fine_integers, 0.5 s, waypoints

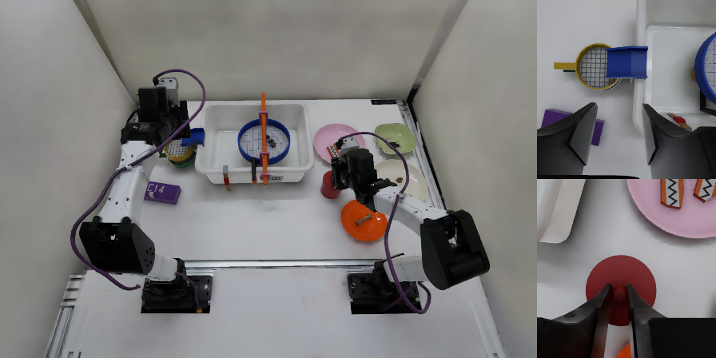R 338 -192 96, 76 23 -61, 29 -96 0, 15. L 399 296 270, 79 2 -61, 4 -100 2, 46. Camera -201 36 959, 52 0 -85, -1 -100 0
33840,-19184,9603,-26791,-3998,-13251,1491,39877,29586,27016,28119,787,13921,4596

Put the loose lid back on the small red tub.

33238,-19377,10603,-26958,-4030,-13143,4546,39824,29640,26986,28178,832,13874,4600
